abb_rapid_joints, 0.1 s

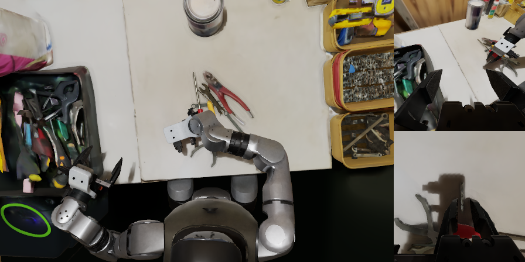R joints -68 -12 68 11 10 48 54, 218 85 19, -15 41 -90, 94 33 -1, 21. L joints 22 39 73 -48 -19 72 -80, 163 278 181, 75 -31 -59, -37 -93 3, 82. Camera 292 -7 874, -9 6 -99, 0 -100 -6
T_ROB_R: MoveAbsJ [-67.9,-11.7,68.1,10.8,10.0,47.9,54.3], vmax, fine, tool0;
T_ROB_R: g_MoveTo 20.8;
T_ROB_L: MoveAbsJ [22.2,39.4,72.7,-47.9,-19.0,71.7,-80.5], vmax, fine, tool0;
T_ROB_L: g_MoveTo 82.2;

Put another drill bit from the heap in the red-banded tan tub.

T_ROB_R: MoveAbsJ [-66.5,-9.7,69.4,14.8,9.2,44.9,53.3], vmax, fine, tool0;
T_ROB_R: g_MoveTo 20.3;
